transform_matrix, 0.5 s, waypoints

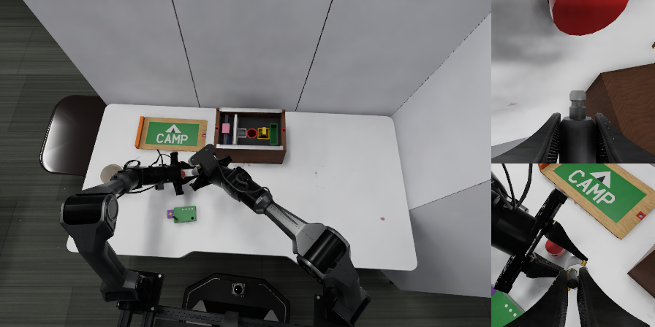R 357 142 183, 42 57 -70, 74 -66 -9, 7. L 382 184 69, 35 -72 -60, 93 24 27, 25. Camera 52 -18 996, 37 3 -93, 7 -100 0
right matrix: 0.520 0.744 0.420 0.357 0.484 -0.662 0.573 0.142 0.704 -0.095 -0.704 0.183; gripper: 0.007
left matrix: 0.052 0.934 0.354 0.382 0.657 0.235 -0.716 0.184 -0.752 0.270 -0.601 0.069; gripper: 0.025

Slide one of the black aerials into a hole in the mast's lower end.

right matrix: 0.525 0.746 0.410 0.357 0.492 -0.659 0.568 0.149 0.695 -0.096 -0.713 0.162; gripper: 0.000
left gripper: 0.000
